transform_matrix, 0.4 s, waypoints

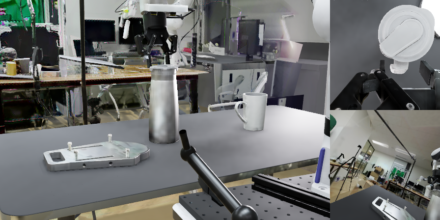R 630 179 235, -25 -1 -97, -3 100 0, 60. Camera -591 623 338, 92 -35 -19, -36 -93 0
matrix: -0.969 -0.033 -0.246 0.630 -0.032 0.999 -0.006 0.179 0.246 0.002 -0.969 0.235; gripper: 0.060

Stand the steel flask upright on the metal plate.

matrix: -0.974 0.001 -0.225 0.621 0.001 1.000 -0.001 0.180 0.225 -0.002 -0.974 0.189
